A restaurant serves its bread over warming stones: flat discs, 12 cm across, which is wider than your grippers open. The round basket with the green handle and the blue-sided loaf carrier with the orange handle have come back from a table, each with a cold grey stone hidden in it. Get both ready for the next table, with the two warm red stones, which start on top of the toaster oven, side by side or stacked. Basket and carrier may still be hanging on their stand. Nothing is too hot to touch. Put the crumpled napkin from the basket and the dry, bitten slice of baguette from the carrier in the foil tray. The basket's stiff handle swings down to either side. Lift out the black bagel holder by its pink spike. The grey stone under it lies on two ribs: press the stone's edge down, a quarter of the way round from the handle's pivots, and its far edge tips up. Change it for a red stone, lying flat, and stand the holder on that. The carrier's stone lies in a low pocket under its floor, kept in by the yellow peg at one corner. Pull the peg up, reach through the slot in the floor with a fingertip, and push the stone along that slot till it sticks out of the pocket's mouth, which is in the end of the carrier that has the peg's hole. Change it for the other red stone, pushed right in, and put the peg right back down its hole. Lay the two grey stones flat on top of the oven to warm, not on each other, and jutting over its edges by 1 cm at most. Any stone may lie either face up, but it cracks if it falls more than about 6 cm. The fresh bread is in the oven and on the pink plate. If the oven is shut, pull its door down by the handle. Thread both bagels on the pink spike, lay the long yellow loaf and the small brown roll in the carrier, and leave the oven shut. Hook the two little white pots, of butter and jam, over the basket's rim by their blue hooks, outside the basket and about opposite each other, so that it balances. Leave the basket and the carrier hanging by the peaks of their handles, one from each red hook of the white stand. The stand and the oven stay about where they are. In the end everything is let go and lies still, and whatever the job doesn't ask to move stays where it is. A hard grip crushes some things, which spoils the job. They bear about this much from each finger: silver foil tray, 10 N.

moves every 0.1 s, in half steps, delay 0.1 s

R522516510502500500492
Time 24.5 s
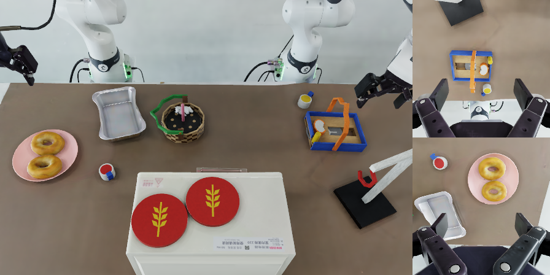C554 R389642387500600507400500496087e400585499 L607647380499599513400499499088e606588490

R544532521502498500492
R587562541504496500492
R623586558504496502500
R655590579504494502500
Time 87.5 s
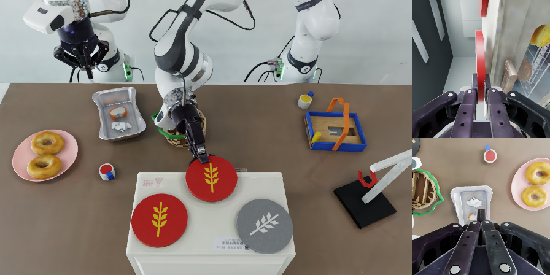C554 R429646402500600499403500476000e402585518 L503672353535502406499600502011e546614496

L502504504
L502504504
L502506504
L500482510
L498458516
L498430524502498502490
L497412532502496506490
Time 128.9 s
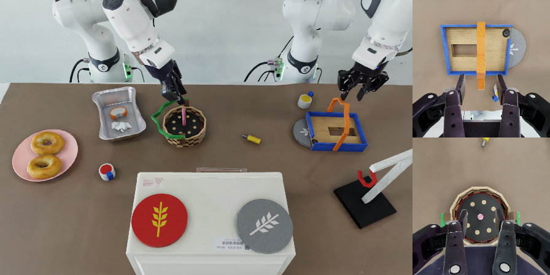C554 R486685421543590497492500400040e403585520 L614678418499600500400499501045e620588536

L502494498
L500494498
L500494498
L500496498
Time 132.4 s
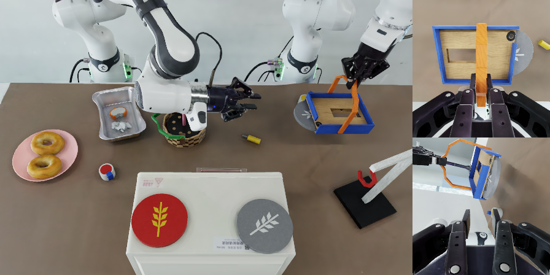C554 R544676411593527524479595475032e422595476 L608663416493600498401493490015e620589537

R568492481538520485500 L450404503500484514490
R542494487524512492500 L462432503500490510490
R522496490514508496500 L470452505502492508490
R512498494508506500500 L474462508502494508490
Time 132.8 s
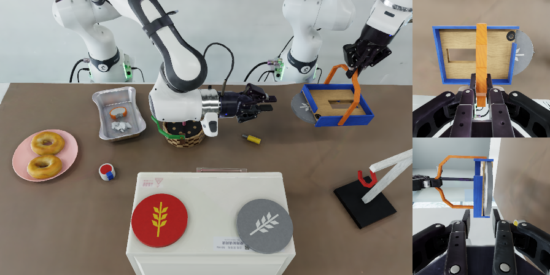C554 R554675408597514520487599495032e425600471 L604653415490599497402489484015e620589537

R508498496504504500500 L476466510502496508490
R508500498 L476468508502496508490
R508502500 L478468508502496506490
R506504500 L482470506502496504490
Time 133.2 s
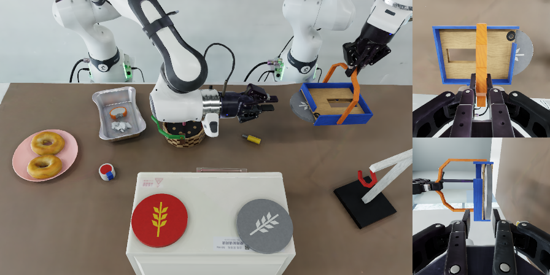C554 R554674408597513519487599496032e425600471 L602651416488599497402487483015e620589537

R504506498 L488478504
R502504496 L494490502
R500504496
L502504500
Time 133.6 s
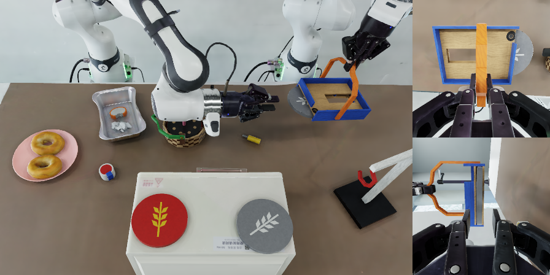C554 R555675408597514518486599497032e426600470 L601648416487599498403487482015e619589537

L502504500
L502504500
L502504500
L502504500
L502504500
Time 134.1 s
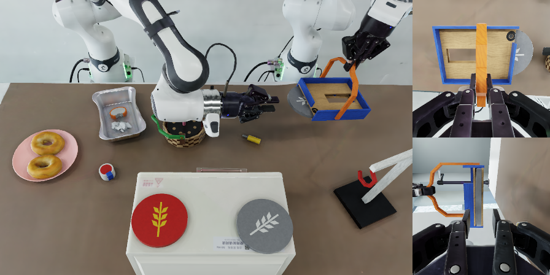C554 R555675408597514518486599497032e426600470 L601648416487599498403487481015e619589537

L502504500
L502504500
L502504500
L500504500
L500504500
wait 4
R516502506
R530504511
R548506515502500500500
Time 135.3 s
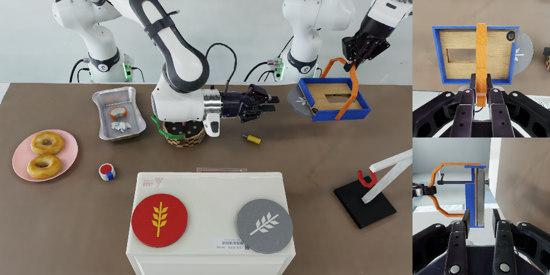C554 R555675408597514518486599497032e426600470 L601649417487599498403487481015e619589537

R558508515
R564510513
R564512511
R560510507
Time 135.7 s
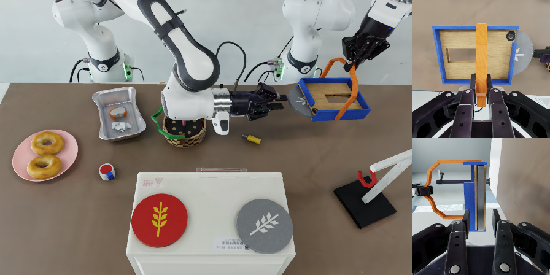C554 R564676411597514519487599498032e429603469 L601649417487599498403487481015e619589537

R556510505
R538506501
R524504498
R512500498
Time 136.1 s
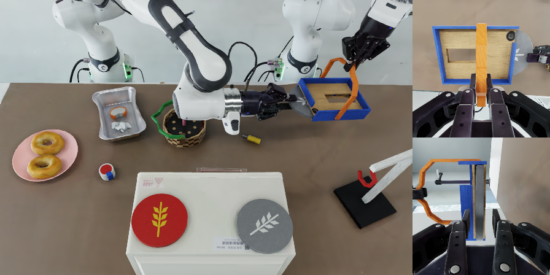C554 R570677412597513519487599498032e432605467 L601649416487599498403487481015e619589537

R506500498
R506498500
R506500500
R504500502500500502468
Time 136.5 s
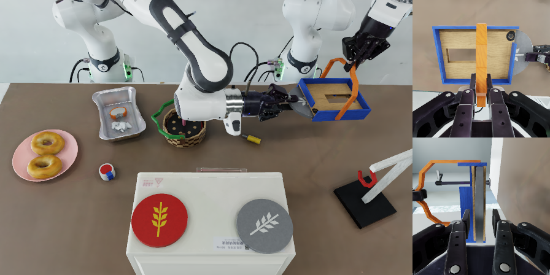C554 R570677412597513518487599498032e432605467 L601648416487599498403487481015e619589537

R502500500500500502468
R500500500500500502469
R498502498500500500484
R496502498500500500489
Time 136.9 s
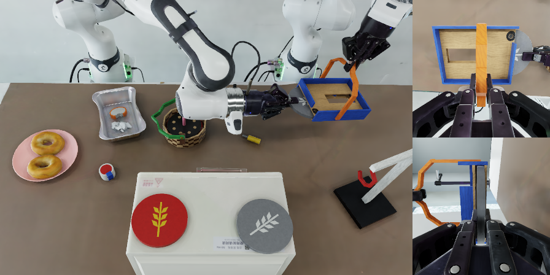C554 R571677412597514518486599498011e433605467 L601649416487599498403487481015e619589537

R496502498500500500489
R496500500502500500489
hold
R480498496
R464496493
R446492491
R430490491
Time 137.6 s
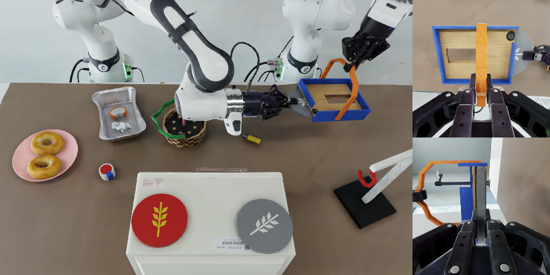C554 R570677410597513518487599498011e432605467 L601649416486599497403486481015e619589537

R414488493
R404486496
R394482502
R388480506
